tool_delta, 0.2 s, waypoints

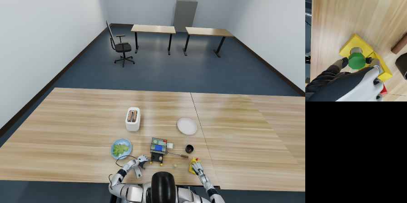R 390 1087 239, 17 98 11, -31 -6 95, 33, tips 8 75 135, 8 123 135, -5 80 89, -20 82 88, -33 86 82. L -17 1130 275, 36 88 -32, 68 -1 74, 70, tips -11 59 136, -15 147 129, 7 81 87, 20 83 85, 34 87 79. Camera 1147, 2 74 68, 100 -3 0

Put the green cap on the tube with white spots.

R500500503500499500477t500500500r500500500 L500500500500500500502t500501500i500499500
